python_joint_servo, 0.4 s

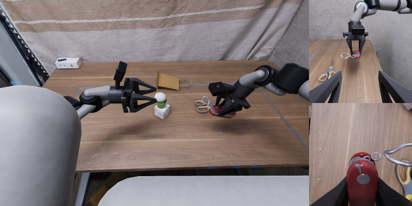R joints -9 72 -10 -135 0 24 -79, 438 -184 138, -4 39 -92, 99 15 2, 31. L joints -19 72 -40 -118 56 -21 -58, 421 63 238, 0 -100 0, -100 0 1, 50. Torso joints 707. Base. Camera 64 59 571, 69 0 -72, 0 -100 0
right.servo_j([-0.163, 1.249, -0.169, -2.359, 0.007, 0.420, -1.383])
right.gripper.move(0.031)
left.servo_j([-0.332, 1.250, -0.692, -2.061, 0.971, -0.371, -1.013])
left.gripper.move(0.050)
torso.move(0.707)
base.move(0.000, 0.000, 0.000)

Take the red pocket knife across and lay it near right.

right.servo_j([-0.250, 1.228, -0.479, -2.311, -0.454, 0.494, -1.418])
right.gripper.move(0.019)
left.servo_j([-0.331, 1.249, -0.691, -2.059, 0.971, -0.371, -1.014])
base.move(0.000, 0.000, -0.001)
